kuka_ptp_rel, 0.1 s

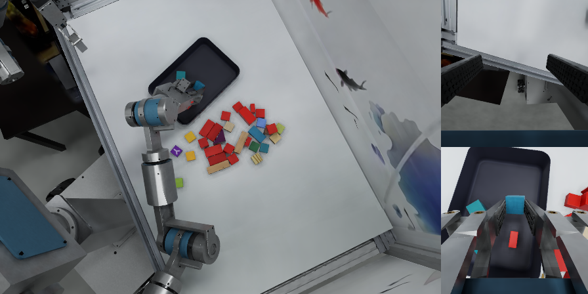R joints 153 -107 -137 -56 13 83 40, 581 44 72, 56 10 -82, 16 -99 0, 29. L joints -123 -80 110 -116 -33 141 -36, 412 390 159, -1 -1 -100, -5 -100 1, 92. Camera 379 -265 1096, 11 12 -99, 70 -71 0

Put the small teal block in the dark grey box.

R: PTP_REL {A1 -0.25, A2 -0.12, A3 -0.25, A4 0.52, A5 -0.12, A6 -0.64, A7 0.14}
R: GRIP(0.0)
